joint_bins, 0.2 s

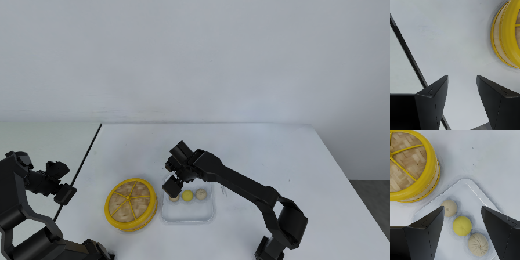R joints 49 96 84 -46 -2 -3, 270 23 180, 31 43 -85, 80 -60 -1, 46. L joints 43 85 79 -79 12 67, 217 462 174, 20 -10 -98, -42 -91 1, 36. Camera -83 -51 836, 68 0 -73, -1 -100 -1

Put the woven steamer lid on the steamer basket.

done
